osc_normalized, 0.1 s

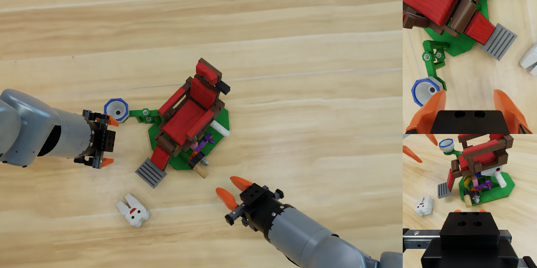R 234 -52 120, 59 52 -62, 54 -82 -18, 28. L 329 151 135, 19 -21 -96, -95 21 -23, 57. Camera 138 1 756, 30 -2 -95, -8 -100 0

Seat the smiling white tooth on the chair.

[0.011, 0.011, -0.020, -0.034, -0.018, 0.035, 0.38, -0.033, -0.009, -0.009, 0.040, -0.023, -0.029, -0.28]
